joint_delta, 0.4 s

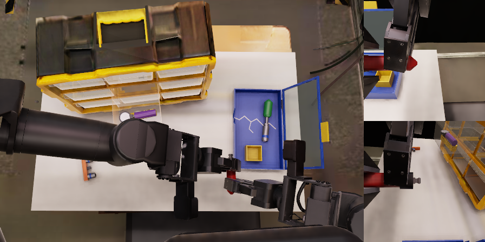R joints 39 -23 -2 -132 -79 65 -16, 154 -76 181, 21 69 -69, 1 -71 -71, 20. L joints -68 36 -120 -116 -40 0 -19, 197 -68 184, -9 -70 -71, 2 71 -71, 37. Camera 164 49 975, 18 0 -98, -1 -100 0

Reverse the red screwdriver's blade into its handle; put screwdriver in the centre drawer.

R500500500500500501500480 L493513501488501499496501
